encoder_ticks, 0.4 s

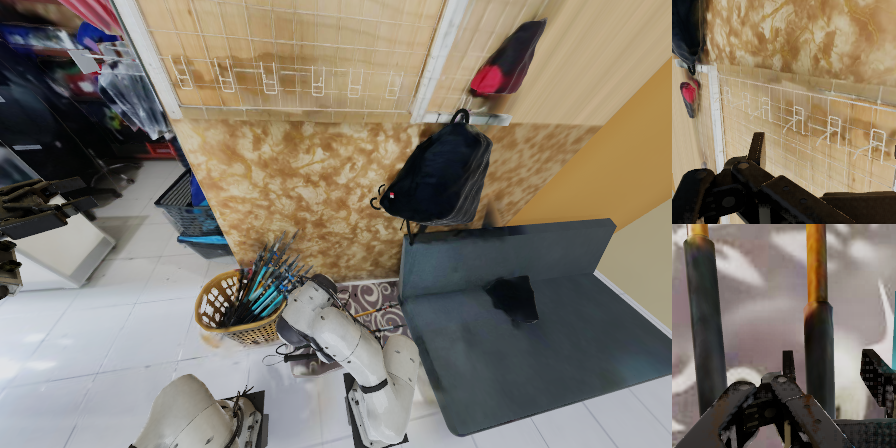R joints 53 59 -19 -145 -8 187 -46, 276 -195 202, -4 -37 -93, -100 -3 6, 50. L joints -48 -76 41 -118 -11 125 43, 369 386 1189, 65 -76 -5, 76 65 -2, 88. Camera -30 -20 1462, 68 -18 -71, -18 -98 9
2650,2723,1835,399,1957,4177,1524,50,1504,1183,2514,703,1927,3473,2541,88

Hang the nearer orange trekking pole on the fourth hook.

2626,2835,1848,465,1959,4233,1538,9,1504,1183,2514,703,1927,3473,2541,88
